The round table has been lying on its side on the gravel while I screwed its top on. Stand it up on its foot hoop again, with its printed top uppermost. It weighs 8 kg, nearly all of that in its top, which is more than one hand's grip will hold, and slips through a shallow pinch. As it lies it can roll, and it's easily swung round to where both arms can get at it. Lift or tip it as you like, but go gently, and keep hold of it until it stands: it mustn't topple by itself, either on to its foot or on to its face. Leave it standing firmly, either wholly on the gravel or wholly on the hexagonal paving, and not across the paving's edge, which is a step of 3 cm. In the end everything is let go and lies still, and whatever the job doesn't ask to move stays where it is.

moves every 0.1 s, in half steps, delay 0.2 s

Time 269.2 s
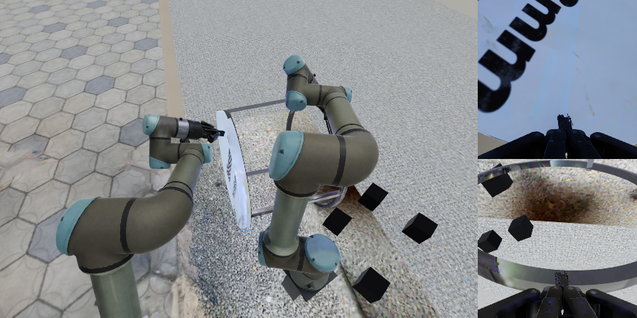C551 R598677466560578516472502596001 L484686438578550538454505589001

R507506500 L513494499503504499500
R507506500 L513494499
R507506500 L513494499
R506506499 L510496499
R506506499 L510496499
R504506498 L510496499
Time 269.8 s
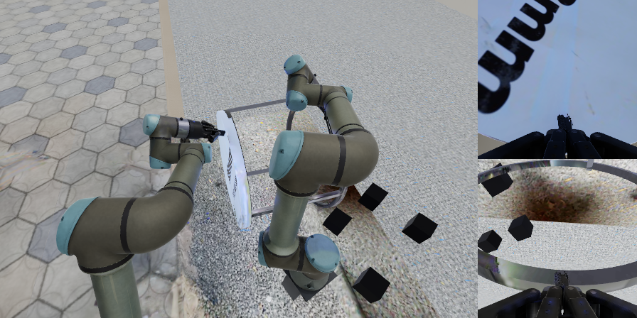C551 R599677466560578516472501596001 L484685438578550537455504589001

R504506498 L510496499
R504506498 L510496499
R504506498 L510496499
R504506498 L510496499
R504506498 L510496499
R504508498 L510496499
R504508498 L510498499
R506508499 L510496499
R506508499 L510496499
R506508499 L512496500
R508508498499502502500 L512494500
R508508498 L513494501503502499500
R508508498 L512494500
R506508499 L512496500
R506508499 L510498499
R506508499 L510498499
R506508499 L510498499
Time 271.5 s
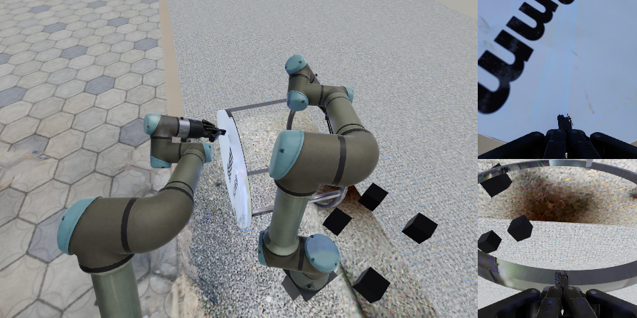C551 R599677467560579516473501596001 L485685438578549538455502589001

R506508499 L510498499
R506508499 L510498499
R504508498 L510498499
R504508498 L510498499
R504508498 L510498499
R504508498 L510498499
R506508499 L510498499
R506508499 L510498499503502499500
R507508500500502500500 L513496499
R508508498 L513496499
R508508498 L513496499
R508508498 L513496499503502499500
R508508498499502502500 L513496499
R508508498 L512496500
R506508499 L510498499
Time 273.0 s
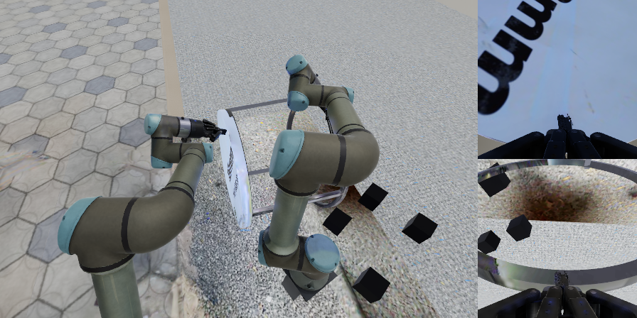C551 R600677467560579517473500596001 L486684438578549539455501589001

R506508499 L510498499
R506508499 L510498499
R506508499 L510498499
R507508497 L510498499
R507508497 L510498499
R506508499 L510498499
R504508498 L508498498
R504508498 L508498498
R504508498 L508500498
R506508499 L510498499503502499500
R507508497 L510498499
R507508497 L512496500
R507508497499502502500 L511498498
R508508498 L513496499
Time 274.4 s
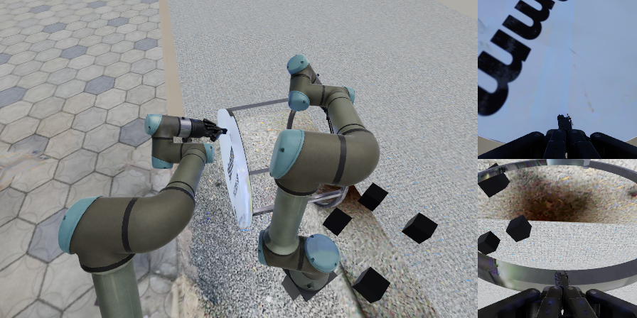C551 R601677467559579517474499596001 L486683439578548539455500589001

R508508498 L513496499503502499500
R508508498 L512496500
R507508500 L512496500
R507508500 L510498499
R507508500 L510498499502502501500
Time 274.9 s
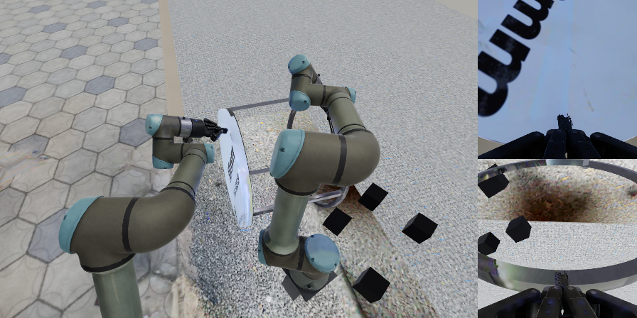C551 R601677467559579517474498597001 L487683439578548540455499589001

R507508497 L510498499
R506508499 L510498499
R506508499 L510498499
R506508499 L510498499
R507508497 L508498498
R505508496 L508498498
R505508496 L508498498
R505508496 L508498498
R507508497499502502500 L510498499
R507508497 L511496498501502498500
R507506497 L513496499
R507506497 L513494499503504499500
